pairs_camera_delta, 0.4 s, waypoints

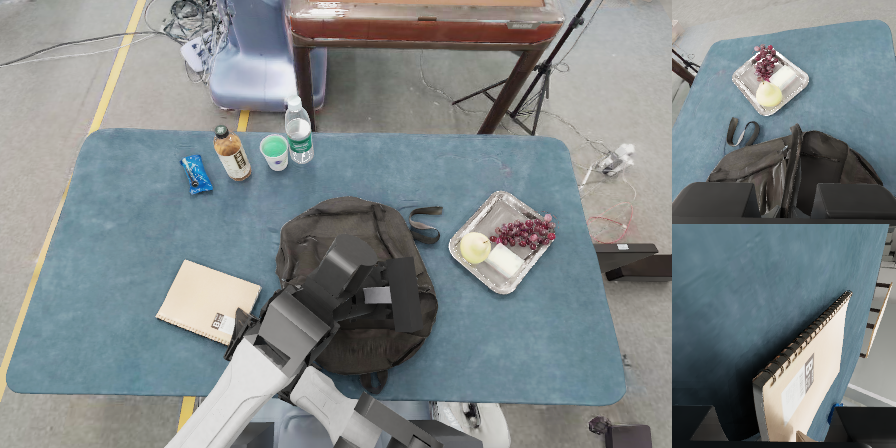R -215 209 841, -72 -20 67, -52 -49 -70, 25. L 74 110 619, 71 0 70, 11 99 -12, 8. Camera 878, 0 -38 -92

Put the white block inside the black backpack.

R: position x=+81 y=-2 z=-80 rotation rx=-2.4 ry=+3.8 rz=+3.5 grip=+1 | L: position x=+0 y=+1 z=-1 rotation rx=+0.2 ry=+0.0 rz=+0.2 grip=-5
